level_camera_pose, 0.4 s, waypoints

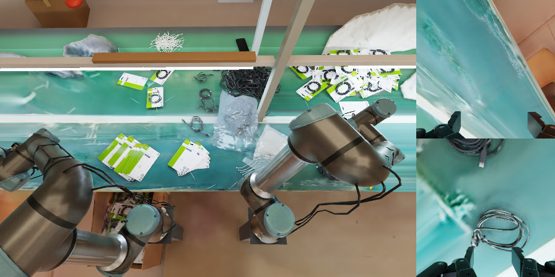R 698 971 527, 15 97 18, -77 0 64, 53. L -850 847 341, -41 86 29, -58 0 -81, 88. Camera 1089, -1 89 46, 100 1 0
R674743382515597518423500564053 L288712335459586529442500419088

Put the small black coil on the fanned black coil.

R629724397508598519407500537054
